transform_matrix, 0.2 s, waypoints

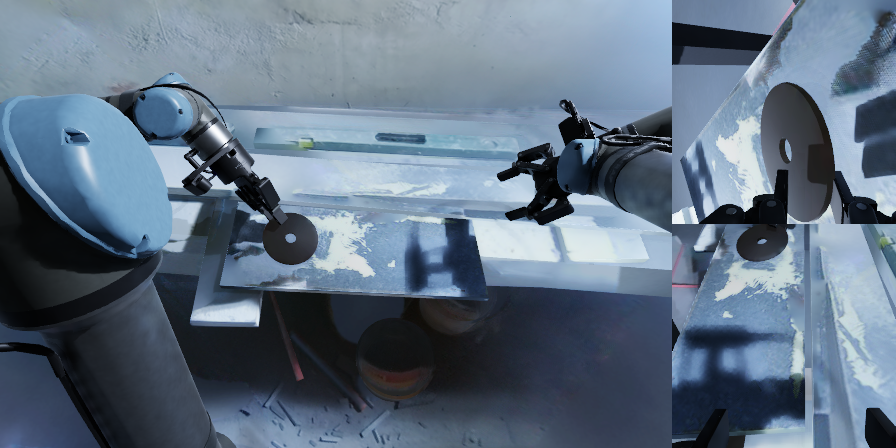R 539 -277 856, 0 77 -64, 100 0 0, 87. L 519 157 795, -42 -58 -70, 41 57 -72, 31. Camera 80 0 1477, 53 5 -85, 5 -100 -3
right matrix: 0.000 1.000 -0.002 0.539 0.640 0.001 0.768 -0.277 0.768 -0.001 -0.640 0.856; gripper: 0.087
left matrix: -0.808 0.411 -0.422 0.519 0.589 0.566 -0.577 0.157 0.002 -0.715 -0.699 0.795; gripper: 0.031

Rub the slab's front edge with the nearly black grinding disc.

right matrix: -0.001 1.000 -0.009 0.539 0.640 0.008 0.768 -0.277 0.768 -0.005 -0.640 0.856
left matrix: -0.809 0.415 -0.415 0.524 0.587 0.576 -0.569 0.168 0.003 -0.704 -0.710 0.795; gripper: 0.035
